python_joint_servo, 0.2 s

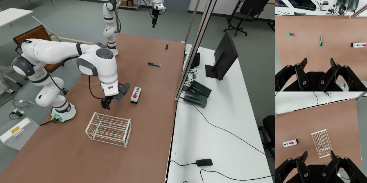R joints 7 0 -10 -90 -3 89 9, 546 -560 472, -2 -4 -100, -20 -98 4, 88. L joints 4 4 -7 -81 -3 86 -2, 567 497 501, 1 -5 -100, -1 -100 5, 88. Camera 814 -944 1130, -18 61 -77, 96 30 1
right.servo_j([0.119, -0.002, -0.178, -1.575, -0.044, 1.549, 0.154])
right.gripper.move(0.088)
left.servo_j([0.067, 0.068, -0.130, -1.419, -0.050, 1.495, -0.037])
left.gripper.move(0.088)

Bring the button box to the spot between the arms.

right.servo_j([0.124, -0.005, -0.173, -1.589, -0.045, 1.558, 0.181])
